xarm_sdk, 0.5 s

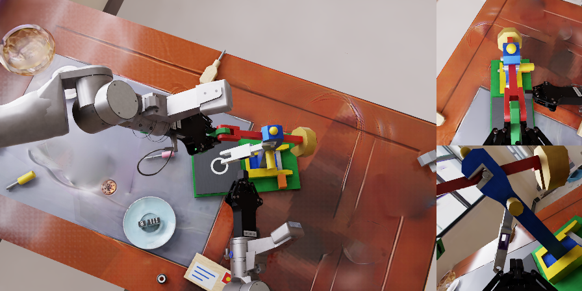R 415 6 82, 93 37 0, 27 -68 -69, 0. L 427 74 225, 27 -57 -77, -90 -43 0, 12. Camera 149 -37 1093, 29 11 -95, 35 -94 0
right.set_servo_cartesian([415.1, 5.5, 81.8, -89.8, -46.7, -68.5])
right.set_gripper_position(0)
left.set_servo_cartesian([427.2, 74.5, 224.9, 179.8, -39.3, -64.5])
left.set_gripper_position(144)

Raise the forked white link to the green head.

right.set_servo_cartesian([415.3, 3.5, 75.8, -90.1, -46.8, -68.7])
left.set_servo_cartesian([427.2, 74.3, 225.1, 179.8, -39.3, -64.5])
left.set_gripper_position(0)
